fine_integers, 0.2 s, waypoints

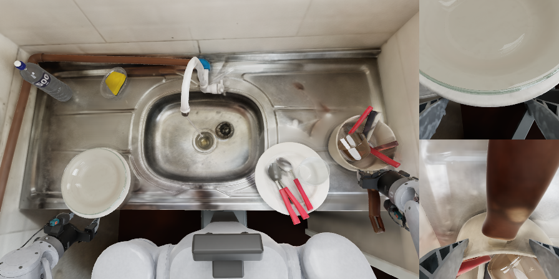R 208 -439 86, 42 0 -91, -1 100 -1, 64. L 79 448 36, 44 -8 -89, -18 -98 0, 83. Camera 150 7 880, 21 4 -98, -1 -100 -5
20826,-43851,8625,-181,27103,-102,6417,7906,44773,3602,30059,-2751,7095,8260

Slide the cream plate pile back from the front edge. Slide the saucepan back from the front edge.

24135,-43639,8660,-328,27038,-38,6366,10413,44454,3368,29993,-2817,7145,8260
